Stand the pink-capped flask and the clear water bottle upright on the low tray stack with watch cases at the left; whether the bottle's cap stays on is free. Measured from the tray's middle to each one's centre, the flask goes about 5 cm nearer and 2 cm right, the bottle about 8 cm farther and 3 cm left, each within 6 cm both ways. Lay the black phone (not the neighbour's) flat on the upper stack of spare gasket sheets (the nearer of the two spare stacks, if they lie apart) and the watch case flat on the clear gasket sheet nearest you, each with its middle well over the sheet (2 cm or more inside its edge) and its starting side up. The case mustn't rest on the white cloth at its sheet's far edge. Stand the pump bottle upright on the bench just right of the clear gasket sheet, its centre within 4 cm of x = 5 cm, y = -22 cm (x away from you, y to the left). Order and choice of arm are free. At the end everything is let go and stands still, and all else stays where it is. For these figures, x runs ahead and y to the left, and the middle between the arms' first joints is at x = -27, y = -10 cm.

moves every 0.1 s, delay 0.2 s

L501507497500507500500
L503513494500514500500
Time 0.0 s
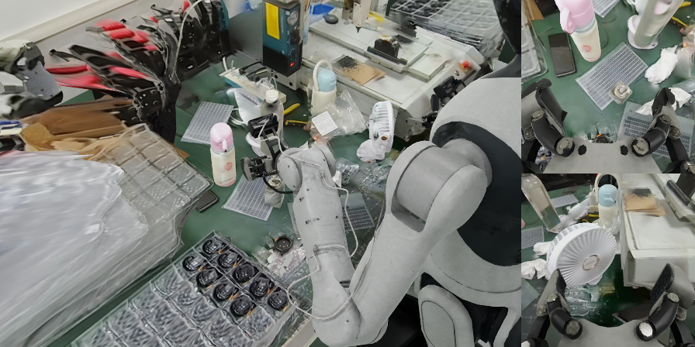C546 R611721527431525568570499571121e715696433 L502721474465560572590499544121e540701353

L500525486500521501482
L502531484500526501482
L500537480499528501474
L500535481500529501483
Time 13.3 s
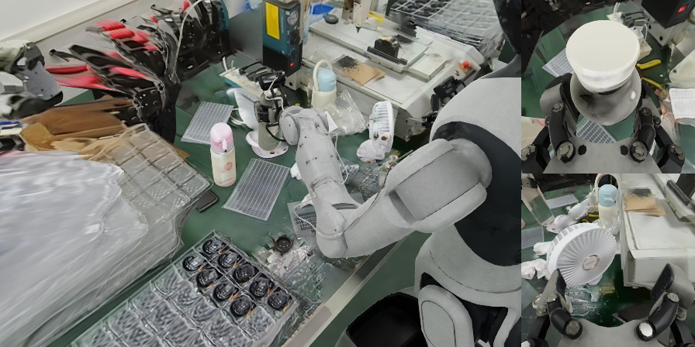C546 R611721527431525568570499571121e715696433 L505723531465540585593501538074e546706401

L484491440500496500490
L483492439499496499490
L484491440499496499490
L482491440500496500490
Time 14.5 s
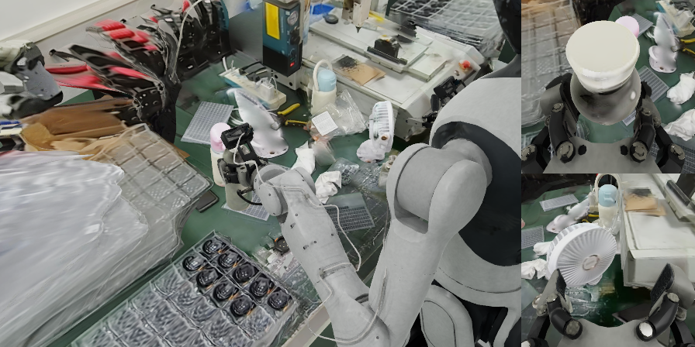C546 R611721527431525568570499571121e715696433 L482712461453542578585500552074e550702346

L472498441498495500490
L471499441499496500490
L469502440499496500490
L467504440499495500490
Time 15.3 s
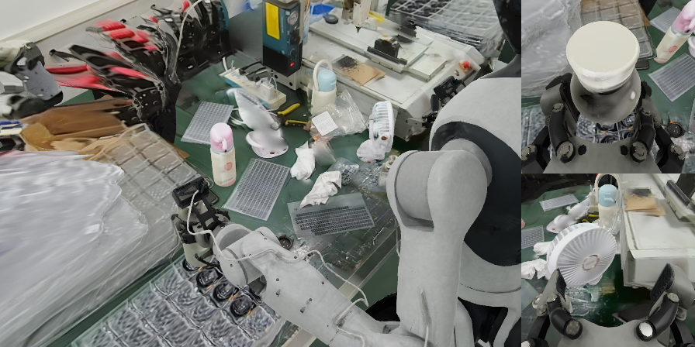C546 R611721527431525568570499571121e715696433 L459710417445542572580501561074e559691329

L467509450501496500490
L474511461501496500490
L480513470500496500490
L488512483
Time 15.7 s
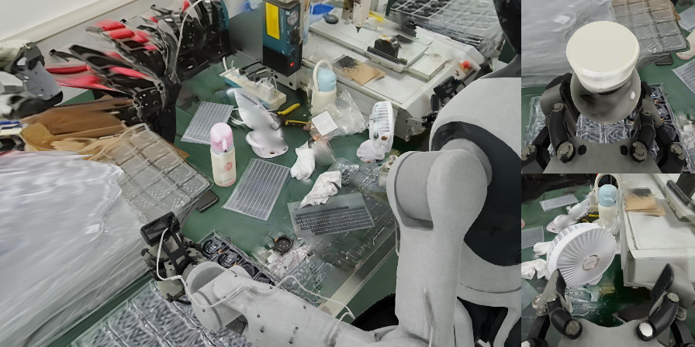C546 R611721527431525568570499571121e715696433 L446713397441541570577501564074e558689327

L492512489
L497510495
L499509497
L500505498
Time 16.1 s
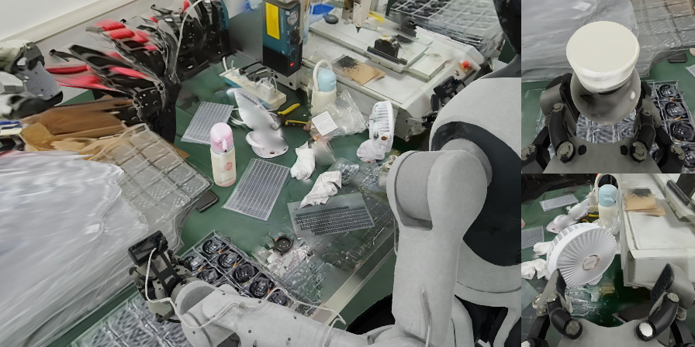C546 R611721527431525568570499571121e715696433 L441717391439540568575501566074e556689327

L500503498
L500502499
L500502499
L500502499
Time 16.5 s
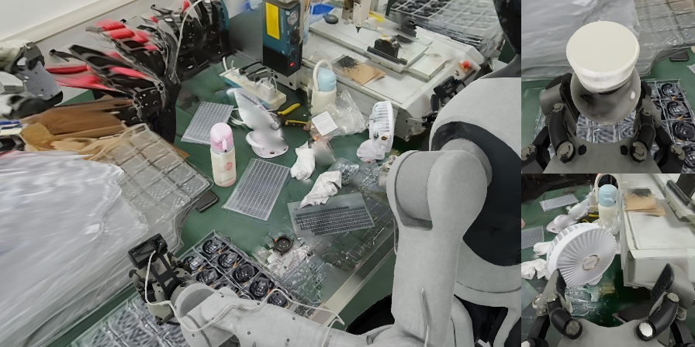C546 R611721527431525568570499571121e715696433 L441718390439540569575501566074e556689328

L500502498
L500502499
L500502499
L500502499
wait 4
L501501499500500500531
L501501499500500500531
L501500499500500500526
L501499501500500500508
hold
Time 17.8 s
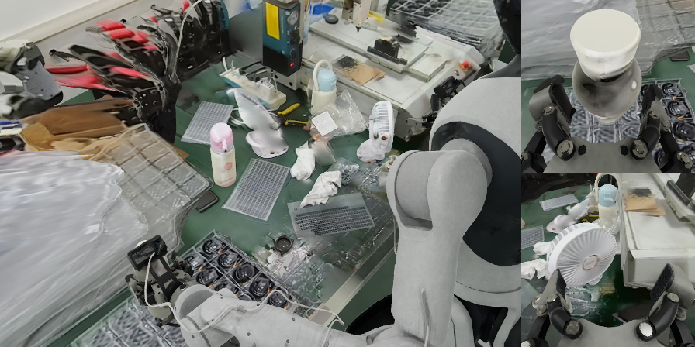C546 R611721527431525568570499571121e715696433 L441718390439541568575501566099e556689328

L500498501
hold
hold
hold
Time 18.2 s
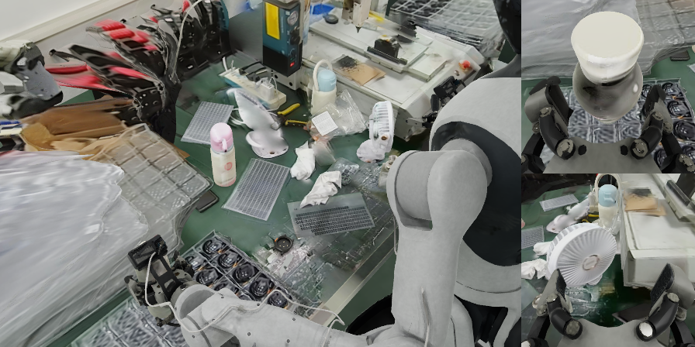C546 R611721527431525568570499571121e715696433 L441719390439541568575501566104e556689328

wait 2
L509499491
L519499482
L532502479501497500500
L540503481501496500500
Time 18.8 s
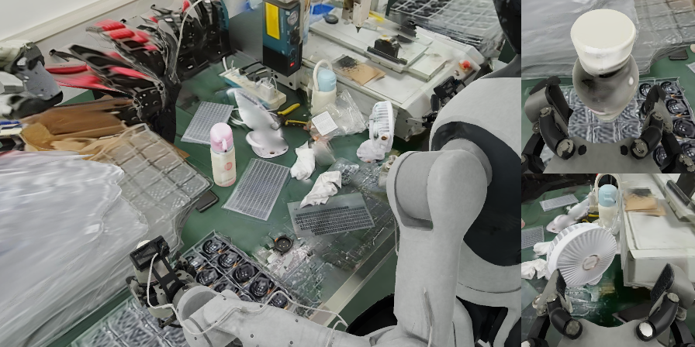C546 R611721527431525568570499571121e715696433 L443718388439540569575501566104e559689327

L544506499501495501500
L542507515501494501500
L540508538502496501500
L535508551502497501500
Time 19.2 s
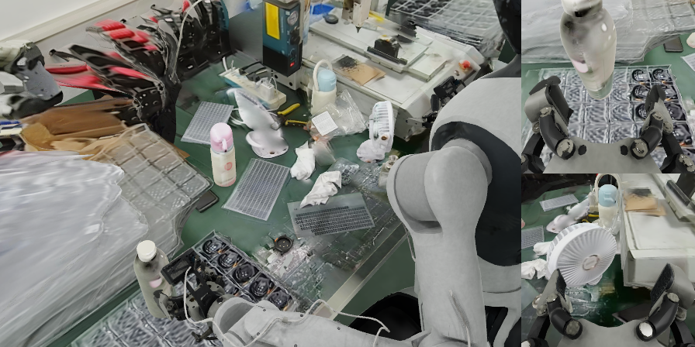C546 R611721527431525568570499571121e715696433 L458720384434539565570501571104e576690327

L530507561503499502500
L525506563503499502500
L521506564503500501500
L519506566503501501500
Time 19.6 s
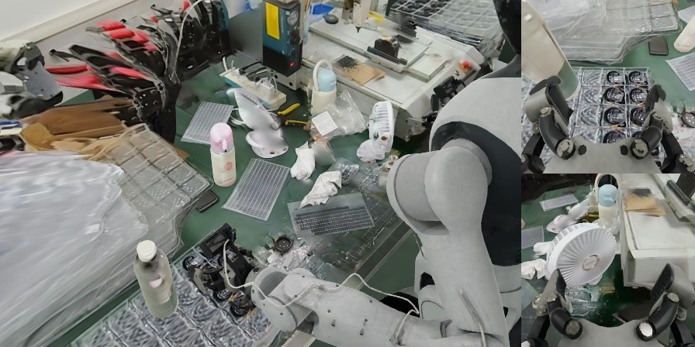C546 R611721527431525568570499571121e715696433 L470723400431537562567502574104e588694334

L517506566
L517506566503500501500
L516505566503500501500
L516508566503501500500
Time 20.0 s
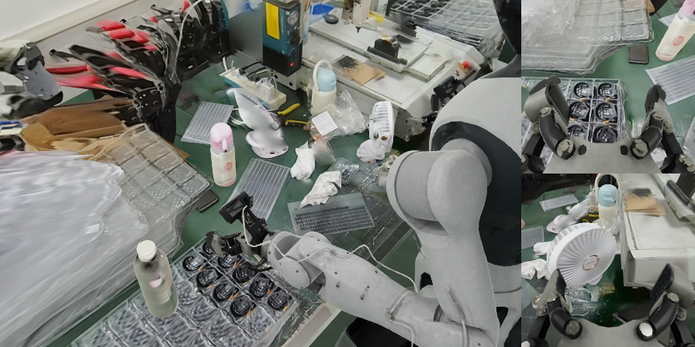C546 R611721527431525568570499571121e715696433 L477726424429535562566502575104e590701344

L515508566503501501500
L515508566
L515508566502501501500
L515508567
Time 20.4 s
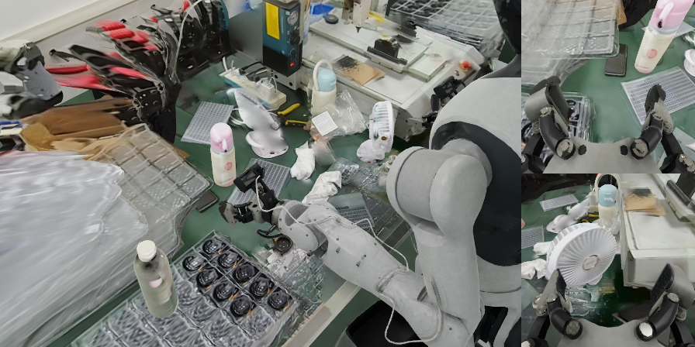C546 R611721527431525568570499571121e715696433 L484729453428531562565501576104e587708359

L513508563502502501500e483509535
L510507559e480507533
L502507544
L498505533
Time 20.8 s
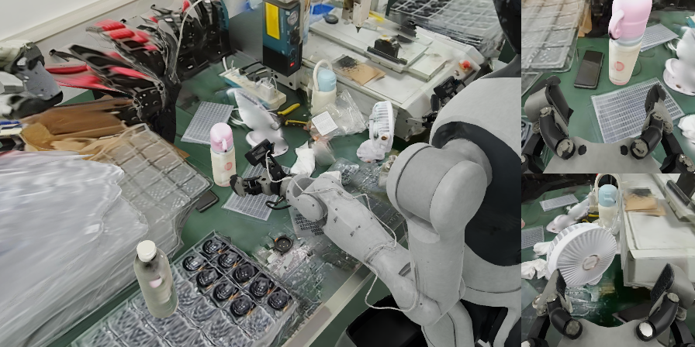C546 R611721527431525568570499571121e715696433 L488732475428528563566500575104e583712373

L497502516
L500501507
L500501501
hold
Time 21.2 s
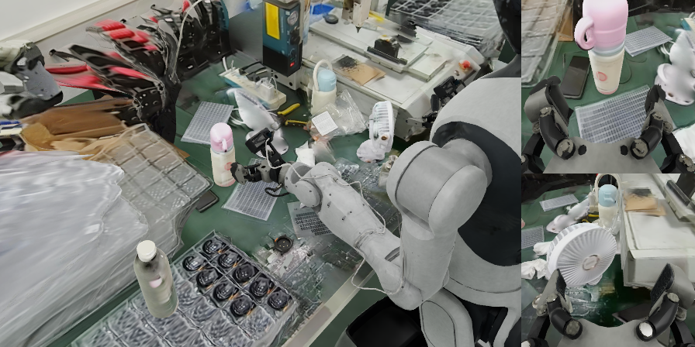C546 R611721527431525568570499571121e715696433 L488734488428528564567500575104e578713382

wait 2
L492503508
L484505514501500501500
L475506521501499501494
L470509524500499500494
L468508526500500500491e465496525
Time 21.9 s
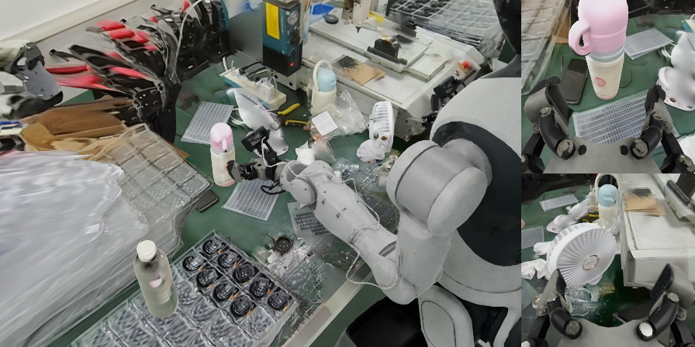C546 R611721527431525568570499571121e715696433 L484736492428527564567500575103e574713386

L468508525499500500494e465494524
L475505519499500501495
L482503515
L490503506500500500460
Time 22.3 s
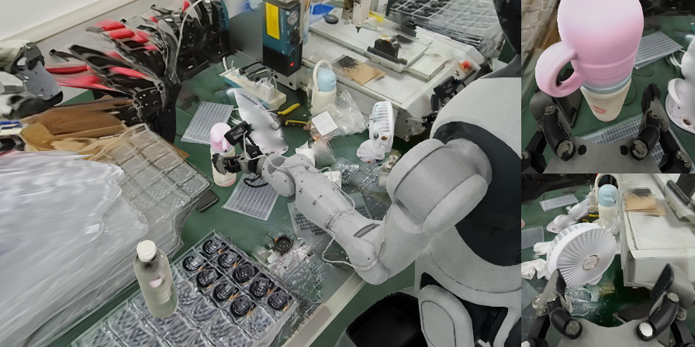C546 R611721527431525568570499571121e715696433 L473739502428527564566500575094e563712396

L495501501500500500460
L499500499500500500460
L499501499500500500460
L499501499500500500460
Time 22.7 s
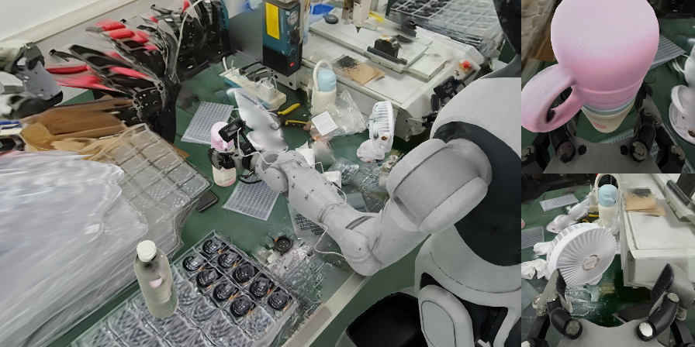C546 R611721527431525568570499571121e715696433 L470739505428526564566500575076e560710399

L499501499500500499460
L500493499
L500486500
L499478500
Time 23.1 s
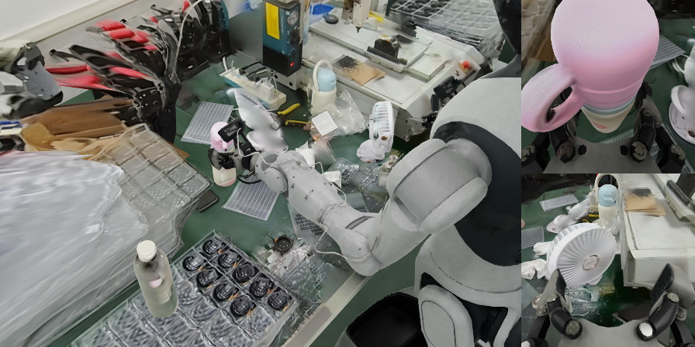C546 R611721527431525568570499571121e715696433 L470740504428527564566500575076e560710399

L498471501
L498478501
L498487502
L499494501
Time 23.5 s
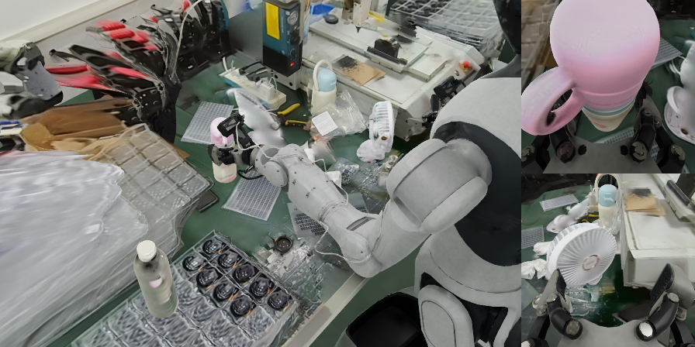C546 R611721527431525568570499571121e715696433 L470734504428529564566499575076e560710398

L499494501
L498494501
L498494501
L499494501
L499495501
L499497501
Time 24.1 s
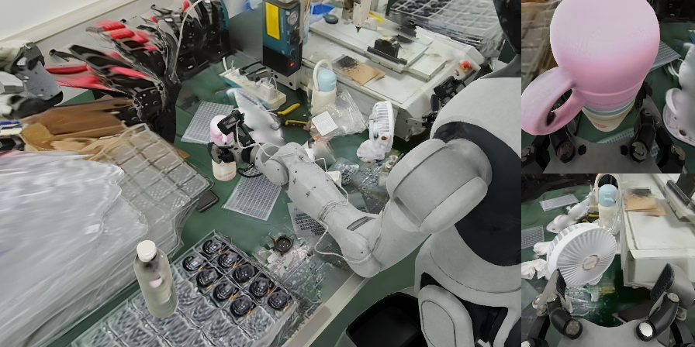C546 R611721527431525568570499571121e715696433 L470733504428528564566500575076e560710398

hold
hold
hold
hold
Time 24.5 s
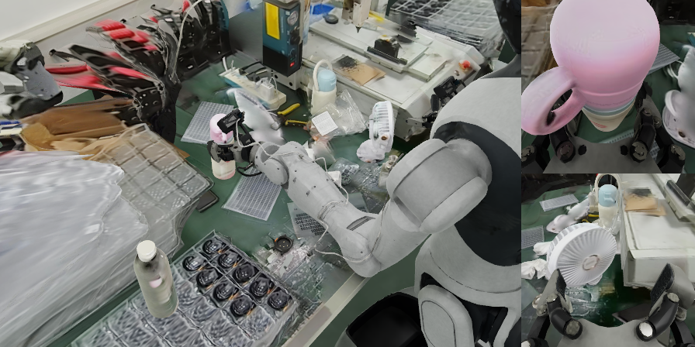C546 R611721527431525568570499571121e715696433 L470732504428527564566500575076e560711398

L505497488
L509494477499499500490
L515490461498498499490
L519487451499497498490
L519485443499497499490
L517487441499497499490
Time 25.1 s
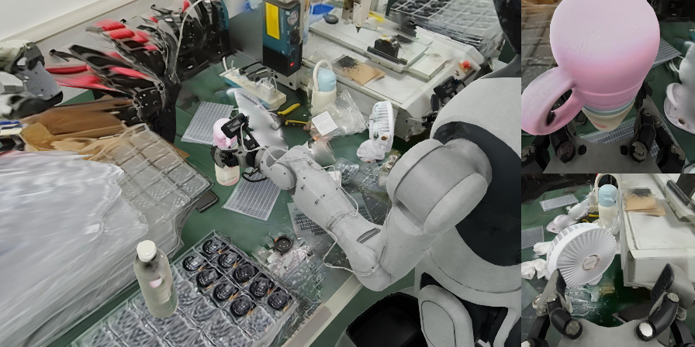C546 R611721527431525568570499571121e715696433 L474729494427529562565500576076e565713389

L513487439499497499490
L512488438499497499490
L507489437e518489449
L504491437499498499490e517485450
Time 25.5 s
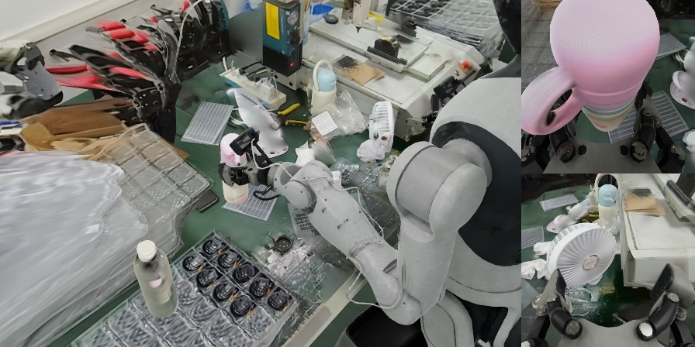C546 R611721527431525568570499571121e715696433 L480722471425530559562500579076e575713371

L499492435499497500490
L497493435499497500490
L494495435499497500490
L493496435499497501490
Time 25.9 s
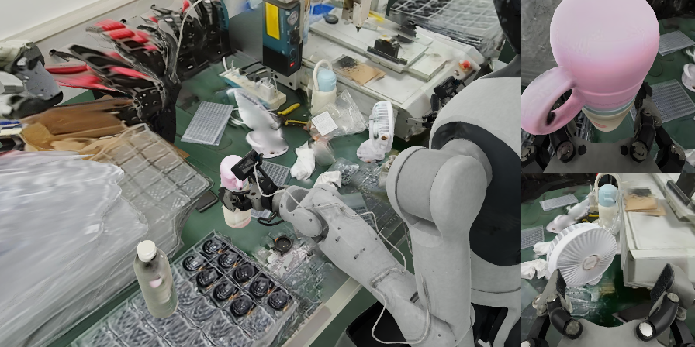C546 R611721527431525568570499571121e715696433 L481718446424531557559499580076e583707353

L491499434499497501490
L489501434499497501490
L487502434499497501490
L487504434499497501490
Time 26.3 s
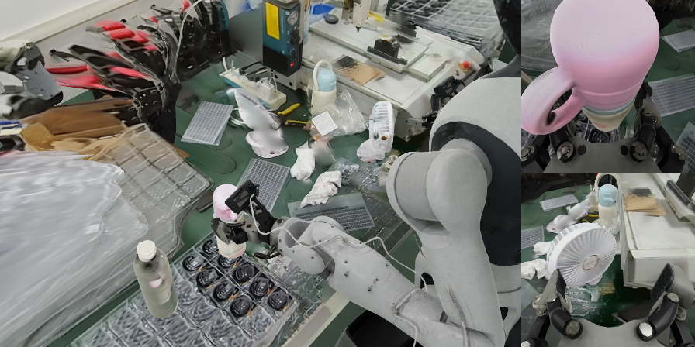C546 R611721527431525568570499571121e715696433 L478716422422529555557499582076e591698340

L487507433498497500490
L487508432498497500490
L487509436499497500490
L487510441499497500490
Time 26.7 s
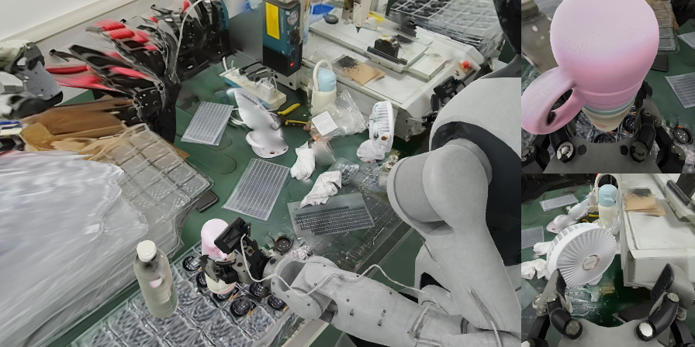C546 R611721527431525568570499571121e715696433 L473717397420528554556499583076e595689333

L490512454499497500490
L493513464
L496512478
L497511485
